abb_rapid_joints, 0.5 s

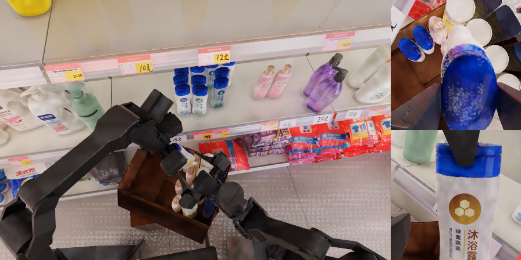R joints 46 81 15 54 6 -16, 270 -57 122, 75 63 -20, 66 -70 29, 79. L joints -41 112 105 -65 12 13, 310 -4 153, 8 -35 -93, -83 -54 13, 30. Camera 56 -58 781, 45 -3 -89, -6 -100 1
T_ROB_R: MoveAbsJ [45.9,80.7,15.5,53.8,6.1,-16.1], vmax, fine, tool0;
T_ROB_R: g_MoveTo 79.0;
T_ROB_L: MoveAbsJ [-40.8,112.1,104.5,-65.1,12.0,13.4], vmax, fine, tool0;
T_ROB_L: g_MoveTo 29.7;

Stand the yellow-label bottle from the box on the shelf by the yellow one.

T_ROB_R: MoveAbsJ [44.8,95.7,24.8,59.7,4.6,-15.9], vmax, fine, tool0;
T_ROB_R: g_MoveTo 71.0;
T_ROB_L: g_MoveTo 17.8;
